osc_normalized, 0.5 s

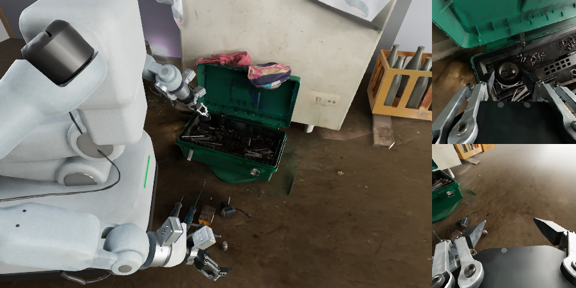R 293 -335 223, 78 20 -60, 25 -97 1, 101. L 263 335 213, 45 31 -84, 67 -74 8, 56. Camera 232 -705 953, 6 75 -66, 100 -8 0

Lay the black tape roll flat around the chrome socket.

[0.000, 0.000, 0.000, 0.000, 0.000, 0.000, -1.00, 0.044, -0.231, -0.009, -0.036, 0.013, -0.155, 0.70]
